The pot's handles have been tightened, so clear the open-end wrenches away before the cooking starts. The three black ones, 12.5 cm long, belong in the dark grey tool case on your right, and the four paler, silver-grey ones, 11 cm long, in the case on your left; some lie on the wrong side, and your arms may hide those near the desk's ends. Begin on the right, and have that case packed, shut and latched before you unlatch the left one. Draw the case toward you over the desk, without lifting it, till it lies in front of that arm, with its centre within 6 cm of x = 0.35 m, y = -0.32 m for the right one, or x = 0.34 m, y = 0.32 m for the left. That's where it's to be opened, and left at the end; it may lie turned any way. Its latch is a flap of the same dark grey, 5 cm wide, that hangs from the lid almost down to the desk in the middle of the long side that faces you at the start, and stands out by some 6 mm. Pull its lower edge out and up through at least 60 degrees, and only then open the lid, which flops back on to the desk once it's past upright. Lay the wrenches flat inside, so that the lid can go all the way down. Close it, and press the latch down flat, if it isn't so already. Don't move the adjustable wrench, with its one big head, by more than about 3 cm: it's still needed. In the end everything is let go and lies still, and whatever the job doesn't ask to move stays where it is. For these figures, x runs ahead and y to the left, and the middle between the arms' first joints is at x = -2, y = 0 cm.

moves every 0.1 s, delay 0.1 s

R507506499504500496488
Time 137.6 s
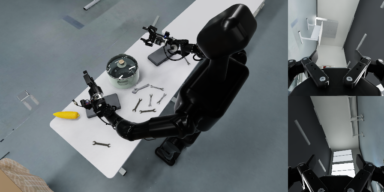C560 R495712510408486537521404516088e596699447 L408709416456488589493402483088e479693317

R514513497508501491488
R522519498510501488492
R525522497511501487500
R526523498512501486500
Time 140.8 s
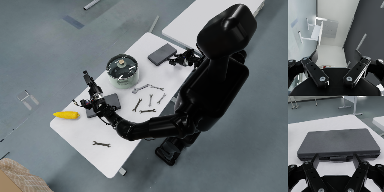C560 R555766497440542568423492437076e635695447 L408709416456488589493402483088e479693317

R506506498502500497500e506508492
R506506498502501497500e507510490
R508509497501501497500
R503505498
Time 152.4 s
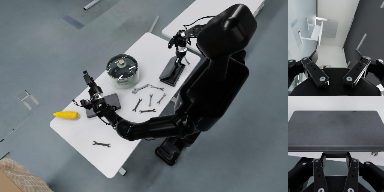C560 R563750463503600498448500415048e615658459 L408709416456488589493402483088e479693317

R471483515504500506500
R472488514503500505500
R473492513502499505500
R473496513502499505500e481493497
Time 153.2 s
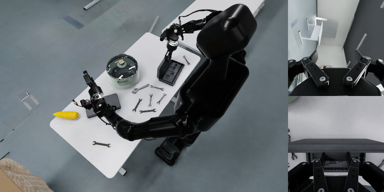C560 R542744475489599506448499415049e603653458 L408709416456488589493402483088e479693317

R487506504501499502500
R486507505501499503500e486499497
R488507504e485497496
R493502501500500500517
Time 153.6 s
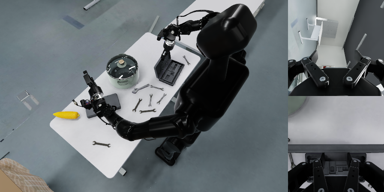C560 R537746478485599508448499414049e599654457 L408709416456488589493402483088e479693317

R496500499500500500517
R499500500500500500511
hold
hold
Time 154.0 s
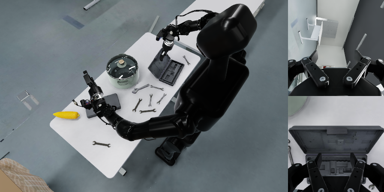C560 R535746478485599508448499414065e597654457 L408709416456488589493402483088e479693317

hold
hold
R503495499
R506489497
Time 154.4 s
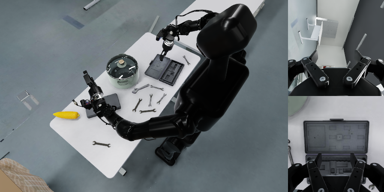C560 R536746478485599508448499414065e597654457 L408709416456488589493402483088e479693317

R506486497
R506485498
R504491499e504488498
R501497500e500491498
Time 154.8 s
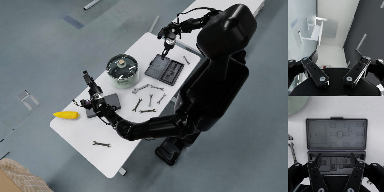C560 R538742477486599508448499414065e600650457 L408709416456488589493402483088e479693317

R498498500
R498499499
hold
hold
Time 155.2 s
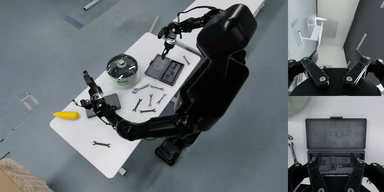C560 R538741477486599508448499414065e599649456 L408709416456488589493402483088e479693316

L507506494495502499460
L514513489490503497460
L517518482486504496465
L520520480483505496485
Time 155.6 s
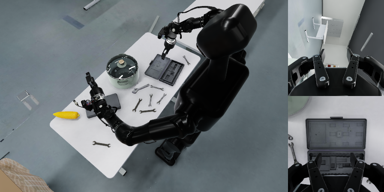C560 R538741477486599508448499414065e599649456 L412712414458498591489401493051e478691310

L520520478483505496495
L521520479483505495500
L521521479483505495500
L521519479484505496500
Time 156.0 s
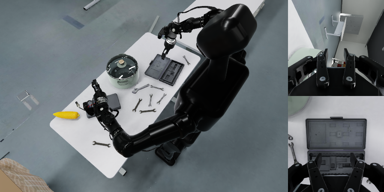C560 R538741477486599508448499414065e599649456 L421721406466524591483403519042e477685297

L521520479483505496500
L521519479483505496500
L521517481484505496500
L521518481484505496500
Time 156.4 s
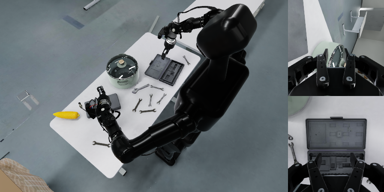C560 R538741477485599508448499414065e599649456 L430731397475548584480412544042e476678291

L522518482484505495500
L522518484483505495500
L523517487483505496500
L524516490484506496500
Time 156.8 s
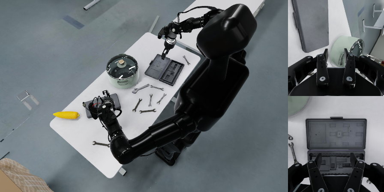C560 R538741477485599508448499414065e599649456 L440739390485569571478428566042e476673290

L528516493486505496500
L531517496488504496500
L525514498491504497500e494488512
L525513500491504497500e493486516
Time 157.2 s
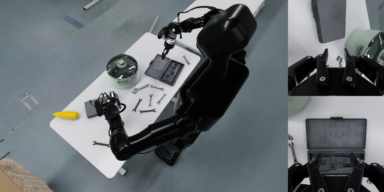C560 R538741477485599508448499414065e599649456 L451747386493582556479444580042e474672294

L527512502489504498500
L532514504490504497500
L533515505490504497500
L534516505489504497500e494485535
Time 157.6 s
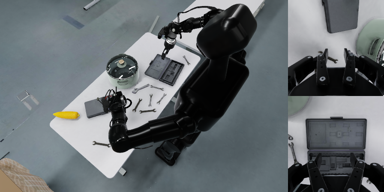C560 R538741477485599508448499414065e599649456 L462753386499590543481457588042e472669302

L532514506489505497500
L531513506489505498500
L532514505489505498500
L532514506489505497500
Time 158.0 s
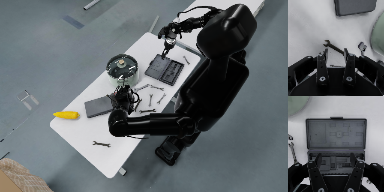C560 R538741477485599508448499414065e599649456 L476760387505596528484473595042e471664316

L529514505489504497500
L524512505491504499500
L520510504493503499500
L517508502494502499500
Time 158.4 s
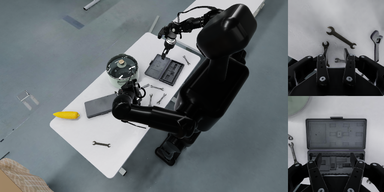C560 R538741477485599508448499414065e599649456 L487766388510599514488488598042e474662332

L512506502495502499500
L510505502496502499500
L508504501497502500500
L507504501
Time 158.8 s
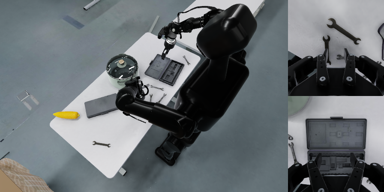C560 R538741477485599508448499414065e599649456 L493768388512599507490494599042e477660340

L506503501498501500500e509492517
L507503500497501499500e511490519
L504502502497502500500
L504503502
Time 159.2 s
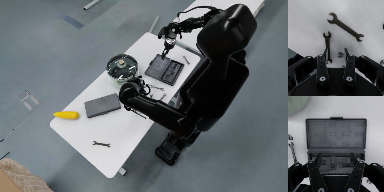C560 R538741477485599508448499414065e599649456 L495769388513599503491498600042e480658345

L503502500
L502501499e504495506
Le504495506
hold
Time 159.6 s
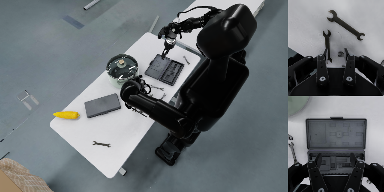C560 R538741477485599508448499414065e599649456 L496770389513599502491499600042e481658348

hold
hold
L507504494
L515508488
L515514485
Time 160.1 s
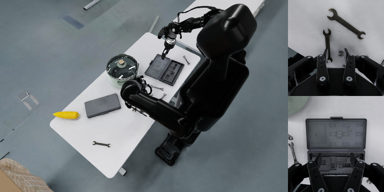C560 R538741477485599508448499414065e599649456 L498771388513599503492498600042e482658348

L510516488e505504508
L507514491e506503510
L504512495
L502511498
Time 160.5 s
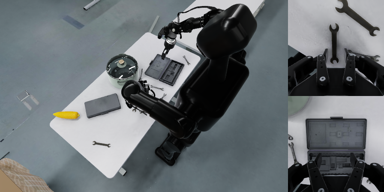C560 R538741477485599508448499414065e599649456 L503777383513599502492499600042e483660350

L500510498
L500508499
L500507499
L499506499
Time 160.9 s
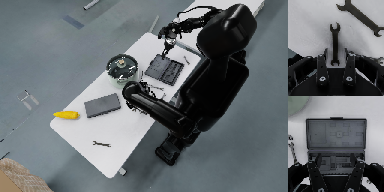C560 R538741477485599508448499414065e599649456 L503780383513599502492499600042e483662350

L499506500
L499506500
L499505500
L499503499
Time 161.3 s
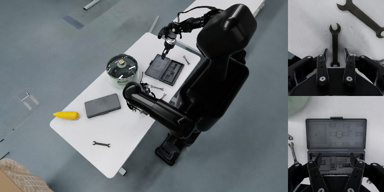C560 R538741477485599508448499414065e599649456 L503782383513599502492499600042e484664351

L499503499
L499503499
L499503499
L499503499
L499503499
L499503499
L499503499
L499503499
L499503499
L499503499
L499503499
L499503499
L499501499
L499500499
L499499499
L499497499
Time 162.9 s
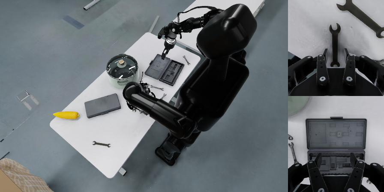C560 R538741477485599508448499414065e599649456 L503782383513599502492499600042e484664351

L498498500500500501460
L498499501500500501460
L499500500500500500472
L499500500500500500488
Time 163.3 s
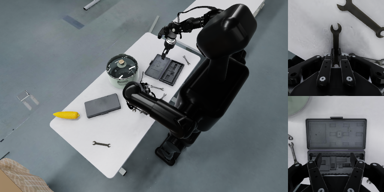C560 R538741477485599508448499414065e599649456 L503781383513599502492499600013e483663351

L499500500500500500488
L499500500500500500488
L499487500
L499475500
L499469502
L500469502
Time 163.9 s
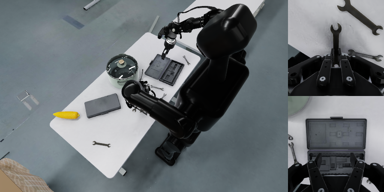C560 R538741477485599508448499414065e599649456 L503775382513599502492499600013e483659350

L500481502
L499493501e503491502
Le503496504
hold
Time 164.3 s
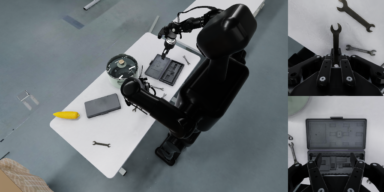C560 R538741477485599508448499414065e599649456 L503769383513599502492499600013e483652349

hold
hold
L504500499500492500490
L506500497500484500490
L507500495500482500490
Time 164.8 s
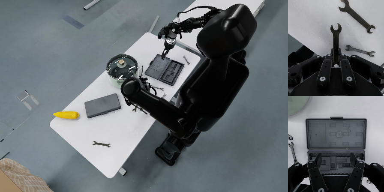C560 R538741477485599508448499414065e599649456 L504769382512599503484499599013e483652348

L506501495500481500490
Re497493497 L506502496500481499490
Re496492497 L505503496500482499490
R495500490501496502476 L505507496500485500490
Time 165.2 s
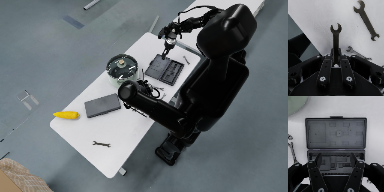C560 R538741477486599508448499415065e599648456 L506769380511599507458499591013e480654345

R494505480500493503476 L507511495500489500490
R494509471499490503485 L506516496500494499490e503510507
R492510467499489504500 L503520498e506510511
R493511467499490503500 L499520499
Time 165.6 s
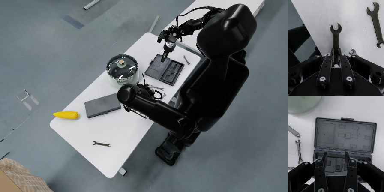C560 R534743469480598507458498409042e599647456 L508774379511599508446499584013e480659345

R494511468499490503500e494498498 L500515499
R493511466499489503500 L500510499
R493511465499489503500 L500508500
R492511465499489503500 L500505500499500500514
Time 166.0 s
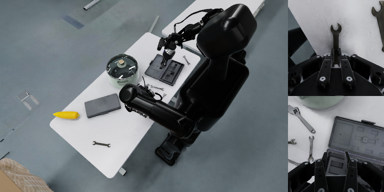C560 R530746455473596503473496404042e597648455 L508780379511599508445499584013e481662347

R494513465499489502500 L499502499499501500513
R494512465499489503500 L499501499500500501511
R494513465499488503500 L499492500
R495513464499488502500 L500482499
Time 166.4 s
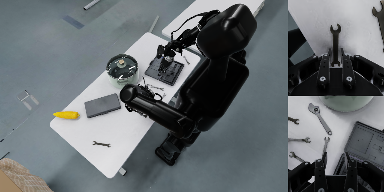C560 R525750442467594499489495401042e593650455 L508780378510599508446499584024e481662347

R495513463499489502500 L498477501
R495513464499489503500 L490479495501503501519
R495513464499488503500 L482481490501507503519
R495513464499488502500 L478482487500507504512e499474491
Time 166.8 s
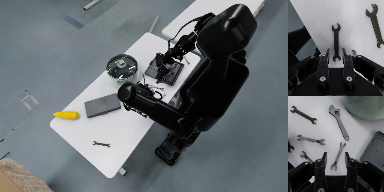C560 R521754428462592493505494400042e588654454 L506772377510599508449498586037e480656345

R495513464499488502500 L475487484500509504500
R495513465499488502500 L470492481501511505500
R496514465499489502500 L468495479501511505500
R499510478500493501500 L481497487500506503500
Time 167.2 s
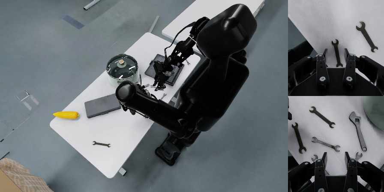C560 R517757415459590486522495402042e581658451 L496768371505600508463494593043e479647340

R500510478500493501500 L480497486500505504500
R496511472500490502500e487513492 L475495482500510504500
R495513465499488502500 L469495479500511505500
R500511479499493500500 L480496487501506503500
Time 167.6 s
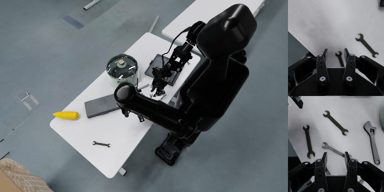C560 R513760404457588482533497406042e576663448 L486766365500600508476492597043e478644336

R501510479499493500500 L481496487501505503500
R497511474500490502500 L474496483501509505500
R497513467500488502500 L469495479500511506500
R501510479500493500500 L482496487500506503500
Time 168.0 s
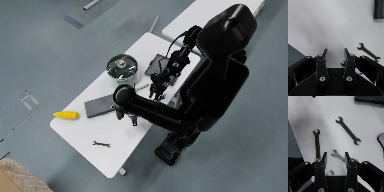C560 R510763394455586476544498410042e571667445 L476764359496599510489490599043e478641331

R503509486500495499500 L482496488501505503500e498497486
R502508489500495500500e498511497 L478496486501508503500
R502508488500495500500e499512498 L478497484500506503500
R504508491500496499500 L481497489500505503500
